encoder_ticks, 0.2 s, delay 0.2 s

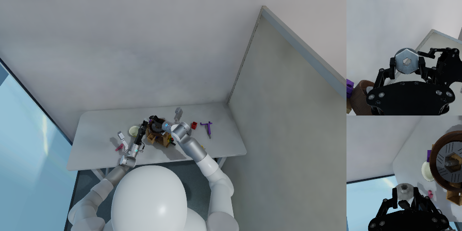R joints 57 15 -41 -85 133 6 -56, 611 44 270, 65 60 -47, -24 -43 -87, 29. L joints -36 26 55 -69 -104 -30 -38, 608 93 241, 73 -41 55, -68 -35 65, 38. Camera -57 -51 1142, 63 -3 -78, -3 -100 1
2695,2224,1577,1079,3558,2118,1407,29,1639,2345,2675,1262,869,1705,1620,38

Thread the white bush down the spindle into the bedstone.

2682,2213,1598,1077,3544,2132,1396,28,1639,2329,2672,1276,865,1702,1609,0
